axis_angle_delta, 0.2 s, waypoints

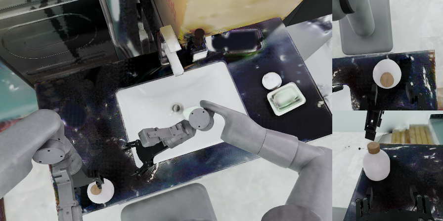R 300 53 239, -13 92 -36, 99 14 0, 67. L 256 176 302, -33 2 -94, 5 100 0, 52. Camera 154 -17 1084, 30 -10 -95, -31 -95 0

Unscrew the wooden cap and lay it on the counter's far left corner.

right position: -1.2 2.2 0.1; rotation: 0.96 0.18 0.22 3.9; gripper: 6.8
left position: -0.3 -0.3 -0.1; rotation: 0.04 -0.01 -1.00 5.5; gripper: 5.1
